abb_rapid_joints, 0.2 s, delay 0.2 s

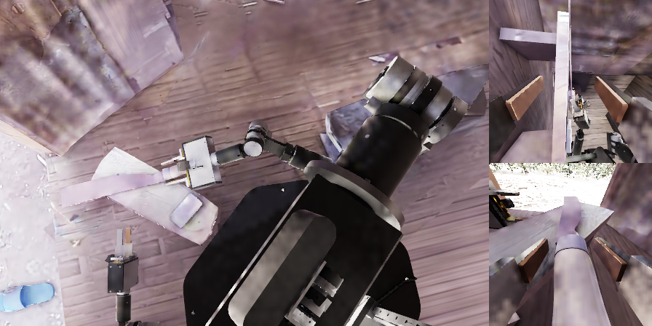R joints 95 -93 -106 -94 38 47 -51, 434 -57 176, 62 65 -44, 76 -65 11, 55. L joints -80 -70 143 -85 -7 -34 -92, 437 165 134, 61 -78 13, -4 14 99, 62. Camera 90 16 1359, 14 -20 -97, -80 -59 0
T_ROB_R: MoveAbsJ [94.7,-92.8,-106.2,-94.4,37.7,46.5,-50.9], vmax, fine, tool0;
T_ROB_R: g_MoveTo 55.4;
T_ROB_L: MoveAbsJ [-80.5,-69.9,142.7,-84.9,-6.6,-34.3,-91.6], vmax, fine, tool0;
T_ROB_L: g_MoveTo 62.4;

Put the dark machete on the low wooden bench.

T_ROB_R: MoveAbsJ [94.9,-93.6,-105.7,-96.1,36.3,48.4,-49.9], vmax, fine, tool0;
T_ROB_R: g_MoveTo 55.3;
T_ROB_L: g_MoveTo 62.9;
